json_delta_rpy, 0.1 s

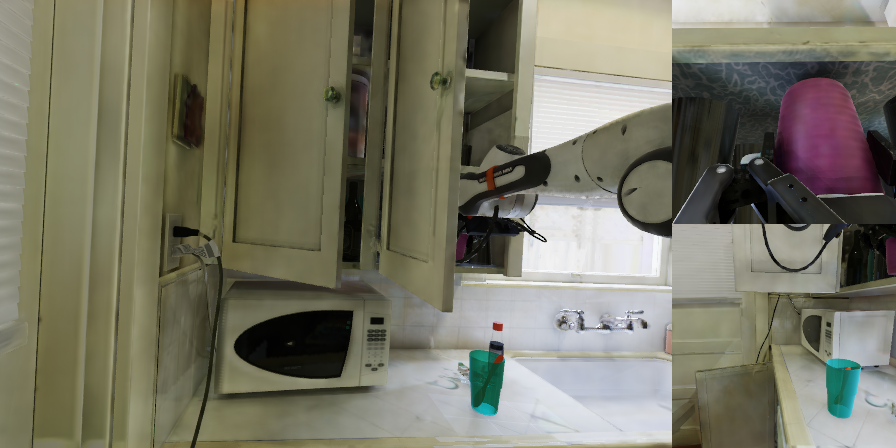R 727 -349 428, 63 -32 -71, 45 90 0, 67. Camera 89 503 476, 84 -54 0, -54 -84 5

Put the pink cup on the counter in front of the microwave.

{"arm": {"position": {"x": -0.2, "y": 0.5, "z": -0.1}, "grip": 0.32}}
